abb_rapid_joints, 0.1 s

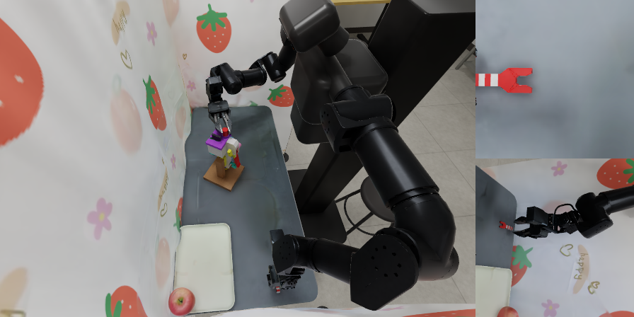R joints -4 -29 21 -118 -16 21 73, 316 -6 299, -19 95 -23, 98 19 0, 22. L joints 8 95 -55 -117 -2 31 -28, 173 511 54, 1 16 -99, -100 1 -1, 33. Camera 323 575 956, -5 -56 -83, -100 10 0
T_ROB_R: MoveAbsJ [-4.2,-28.7,20.8,-118.0,-16.4,21.3,73.4], vmax, fine, tool0;
T_ROB_R: g_MoveTo 22.0;
T_ROB_L: MoveAbsJ [7.8,94.5,-54.6,-116.8,-2.5,31.5,-27.7], vmax, fine, tool0;
T_ROB_L: g_MoveTo 33.1;

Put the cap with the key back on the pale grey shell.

T_ROB_R: MoveAbsJ [-4.3,-28.8,20.7,-117.9,-16.1,21.4,73.1], vmax, fine, tool0;
T_ROB_R: g_MoveTo 0.0;
T_ROB_L: MoveAbsJ [8.1,93.9,-54.6,-116.0,-2.8,31.3,-27.6], vmax, fine, tool0;
T_ROB_L: g_MoveTo 33.5;
